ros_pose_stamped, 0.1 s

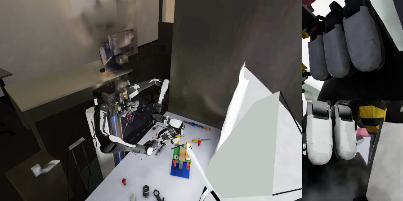R 468 54 237, 96 28 -6, 28 -96 3, 14, tips 34 94 73, 35 54 77, 22 77 10, 38 76 -3, 52 74 -17. L 436 130 142, 48 -64 -60, 88 36 31, 14, tips 33 -89 73, 34 -47 74, 21 -71 12, 36 -70 -1, 51 -70 -13. Camera 782 -809 1092, -45 72 -53, 85 53 0
right_pose: {position: {x: 0.4681, y: 0.0544, z: 0.2366}, orientation: {x: -0.718, y: -0.113, z: -0.681, w: 0.089}}
right_gripper: {position: 0.0142}
right_thumb: {thumb_x: 0.0340, thumb_y: 0.0943, thumb_z: 0.0732}
right_index: {index_x: 0.0353, index_y: 0.0537, index_z: 0.0770}
right_middle: {middle_x: 0.0223, middle_y: 0.0773, middle_z: 0.0097}
right_ring: {ring_x: 0.0382, ring_y: 0.0757, ring_z: -0.0031}
right_little: {little_x: 0.0518, little_y: 0.0741, little_z: -0.0174}
left_pose: {position: {x: 0.4358, y: 0.1304, z: 0.1415}, orientation: {x: 0.553, y: 0.704, z: -0.115, w: 0.429}}
left_gripper: {position: 0.0140}
left_thumb: {thumb_x: 0.0327, thumb_y: -0.0886, thumb_z: 0.0726}
left_index: {index_x: 0.0336, index_y: -0.0475, index_z: 0.0738}
left_middle: {middle_x: 0.0212, middle_y: -0.0709, middle_z: 0.0117}
left_ring: {ring_x: 0.0355, ring_y: -0.0699, ring_z: -0.0007}
left_little: {little_x: 0.0511, little_y: -0.0696, little_z: -0.0126}

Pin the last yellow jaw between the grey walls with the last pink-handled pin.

right_pose: {position: {x: 0.4680, y: 0.0542, z: 0.2365}, orientation: {x: -0.718, y: -0.113, z: -0.681, w: 0.090}}
right_gripper: {position: 0.0000}
right_thumb: {thumb_x: 0.0342, thumb_y: 0.0943, thumb_z: 0.0730}
right_index: {index_x: 0.0353, index_y: 0.0536, index_z: 0.0771}
left_pose: {position: {x: 0.4460, y: 0.1378, z: 0.1425}, orientation: {x: 0.551, y: 0.706, z: -0.105, w: 0.433}}
left_gripper: {position: 0.0000}
left_thumb: {thumb_x: 0.0331, thumb_y: -0.0886, thumb_z: 0.0723}
left_index: {index_x: 0.0336, index_y: -0.0474, index_z: 0.0738}
left_ring: {ring_x: 0.0355, ring_y: -0.0699, ring_z: -0.0006}
